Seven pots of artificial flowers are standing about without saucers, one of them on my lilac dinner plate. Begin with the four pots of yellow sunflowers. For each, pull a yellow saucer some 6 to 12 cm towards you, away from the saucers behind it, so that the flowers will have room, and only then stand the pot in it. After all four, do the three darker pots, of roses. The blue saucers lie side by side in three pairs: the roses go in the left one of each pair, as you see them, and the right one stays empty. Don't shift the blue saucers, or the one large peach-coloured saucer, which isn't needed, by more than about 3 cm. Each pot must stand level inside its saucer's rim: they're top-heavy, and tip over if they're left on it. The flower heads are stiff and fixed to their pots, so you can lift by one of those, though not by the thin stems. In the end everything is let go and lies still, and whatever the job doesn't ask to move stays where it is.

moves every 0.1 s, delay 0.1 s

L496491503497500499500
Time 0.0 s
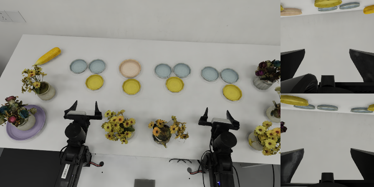C562 R595690330521514597402506520088 L435687337500510600401489501088

L492483507493500498500
L495473513490502497500
L500472518487503496500
L512476525483503495495
L522481529480502495495
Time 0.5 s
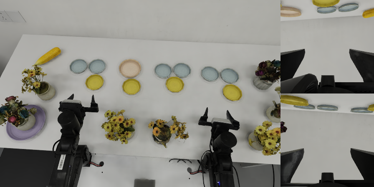C562 R595690330521514597402506520088 L434676344502529596400493504087

L531492529476502495479
L534500528474500496481
L538509525472500496472
L538513522471500497481
L538518520471501498472
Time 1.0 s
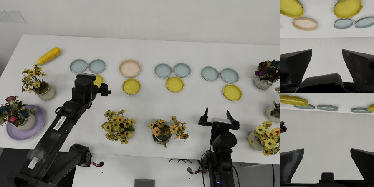C562 R595690330521514597402506520088 L453674358508565576401500511050

L538522519471501499481
L539527518471502500471
L540530517471502500480
L539536516471502501475
L538540515471502502485
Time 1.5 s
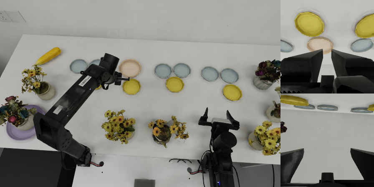C562 R595690330521514597402506520088 L473686369508591540401503515004

L535546514473502503500
L532550513475502503500
L521547508481502503500
L512543503485501503500
L505524500492500502500
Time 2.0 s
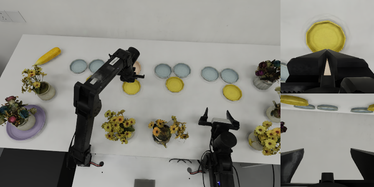C562 R595690330521514597402506520088 L487707375504600508402502517000

L502511499496500501500
L500503499
L499503499
L499504498
L499504498
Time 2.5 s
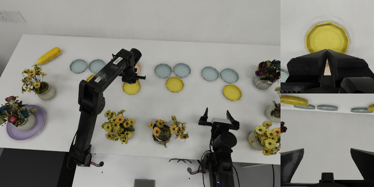C562 R595690330521514597402506520088 L487708375503600506402502518000

L499504498
L499502499
hold
hold
L500509497
L500518494
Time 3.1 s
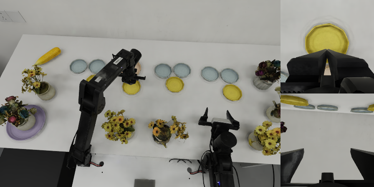C562 R595690330521514597402506520088 L487711374502600504402501517000

L501519495
L503514497
L503510499503500498500
L503509500
L503507502
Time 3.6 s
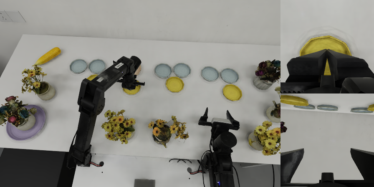C562 R595690330521514597402506520088 L486720371502600503401501517000

L503506503
L503506503
L503505503
L503505503
L503505503
L503505503
L503505503
L503505503
L503505503
L503505503
L503505503
L503505503
L503505503
L503505503
L502500498
L502496494
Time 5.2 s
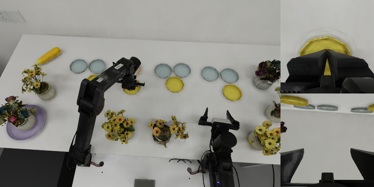C562 R595690330521514597402506520088 L486720371503600504401502517000

L502497483
L501498473
L501498469
L502498469
L501499467
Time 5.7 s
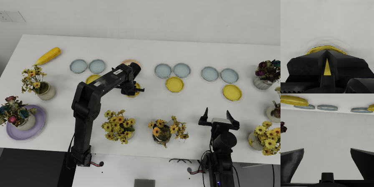C562 R595690330521514597402506520088 L485720359503600504402502517000

L501499466
L501499465
L500499463
L500499477
L500499491
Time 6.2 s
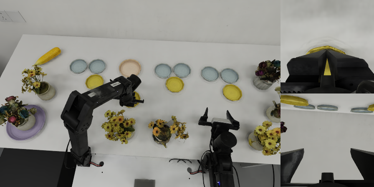C562 R595690330521514597402506520088 L485720343503600504402502518000

hold
hold
hold
hold
hold
hold
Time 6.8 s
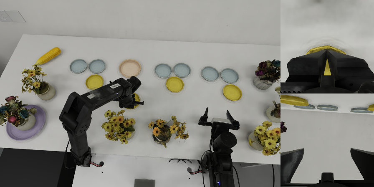C562 R595690330521514597402506520088 L485720343503600505401502517000

hold
L501486504
L501473507
L496457506504499497500
L489450500507498494500
L482444492512496489514
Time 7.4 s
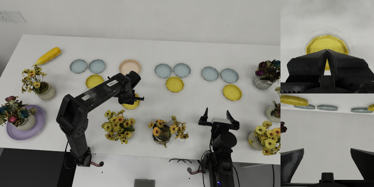C562 R595690330521514597402506520088 L484705345507599510401506515000

L478443486515494485512
L477445479517492483527
L479448476517491482519
L481452470516490482529
L481455465516489483520
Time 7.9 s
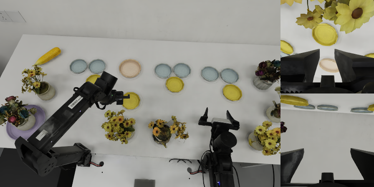C562 R595690330521514597402506520088 L472679335530588538405529507036

L481463459513489485521
L479471455510488487512
L479488460507489491507
L479500465505491494500
L485512480503493497500
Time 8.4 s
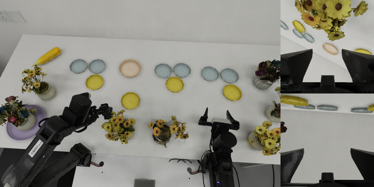C562 R595690330521514597402506520088 L462668316539573556412548500057

L489517491502494497500
L495511500502496498500
L498501502503498499500
L500496503
L499497503
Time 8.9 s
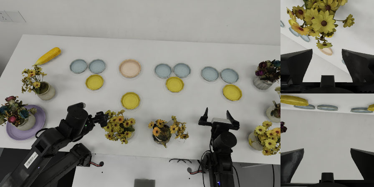C562 R595690330521514597402506520088 L459673313538572558413549496057

L500497503
L500497502
L500498501
hold
hold
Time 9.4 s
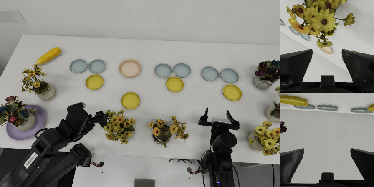C562 R595690330521514597402506520088 L459672313538571559413550496057

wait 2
L505509509
L510519518
L513523521
L513519520
L509510512
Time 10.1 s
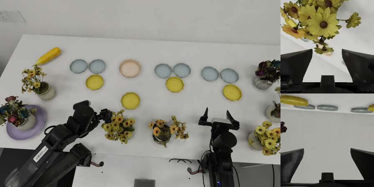C562 R595690330521514597402506520088 L463680320537571560413549495057

L505503505
L502499500
hold
hold
hold
hold
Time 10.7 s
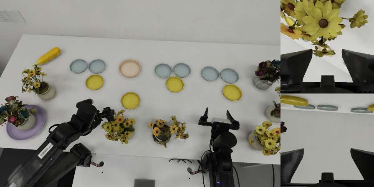C562 R595690330521514597402506520088 L464681321538571560413550496057

hold
hold
hold
L500501500499500500460
L500501500499500500460
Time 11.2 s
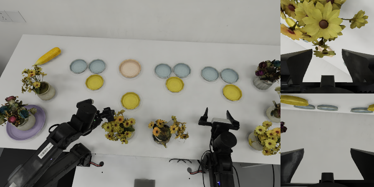C562 R595690330521514597402506520088 L464681321538571559413550496045

L500500500500500500460
L500500500500500500462
L500500500500500500462
L500500500500500500462
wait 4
L500488500
L500477500
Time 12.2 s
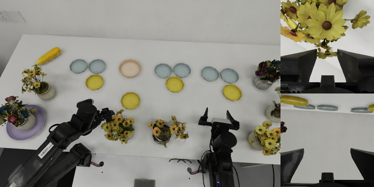C562 R595690330521514597402506520088 L464681321537572558413548496039

L501469509501498499490
L503469517502497498490
L503474532502493498490
L503478543502491498490
L503482557502488497490
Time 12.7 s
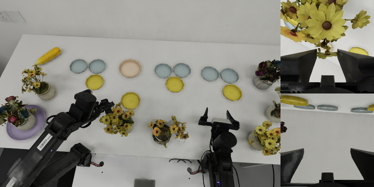C562 R595690330521514597402506520088 L464671330531574560412546488039

L502485565503487497490
L502491564504489497490
L502496558504491497490
L503503544504495497490
L504508534504497497490
